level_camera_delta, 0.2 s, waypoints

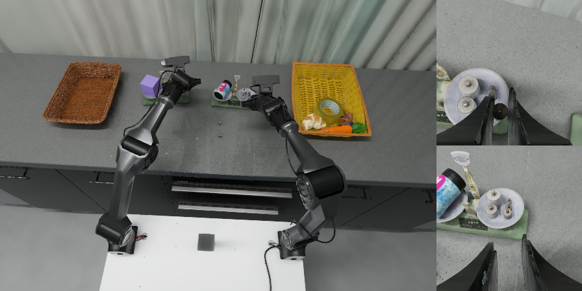R 165 744 632, -7 68 73, 100 1 9, 20. L -126 773 736, -11 72 68, 98 -2 18, 14. Camera 882, 2 86 50, 100 -2 0

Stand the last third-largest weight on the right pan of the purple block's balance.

R498505504499500500499 L491487497501498503496
